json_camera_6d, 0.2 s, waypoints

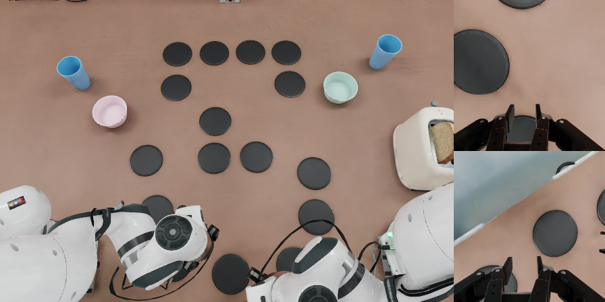R 101 359 875, -16 27 95, -84 -55 1, 42. L -60 294 942, 12 38 92, 59 -77 24, 36. Camera 1032, -2 -36 -93
{"right": {"position": [0.101, 0.359, 0.875], "rotation": [-0.521, 0.793, -0.315, -0.838, -0.546, 0.012], "gripper": 0.042}, "left": {"position": [-0.060, 0.294, 0.942], "rotation": [-0.797, -0.514, 0.316, 0.592, -0.769, 0.242], "gripper": 0.036}}

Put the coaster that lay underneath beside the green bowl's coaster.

{"right": {"position": [0.065, 0.374, 0.895], "rotation": [-0.537, 0.789, -0.300, -0.830, -0.557, 0.022], "gripper": 0.042}, "left": {"position": [-0.047, 0.313, 0.943], "rotation": [-0.832, -0.487, 0.266, 0.550, -0.788, 0.276], "gripper": 0.036}}
